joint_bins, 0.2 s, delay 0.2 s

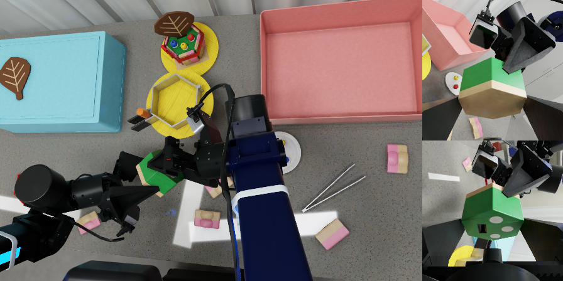R joints 11 116 72 -35 -65 21, 338 -17 204, -12 93 -36, 16 37 91, 72. L joints -15 114 33 64 60 147, 325 9 199, 25 -96 -15, -60 -27 75, 72. Camera 322 -210 726, 13 21 -97, 3 -98 -21

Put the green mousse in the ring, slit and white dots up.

128 128 128 128 128 128 94 128 128 128 128 128 128 111
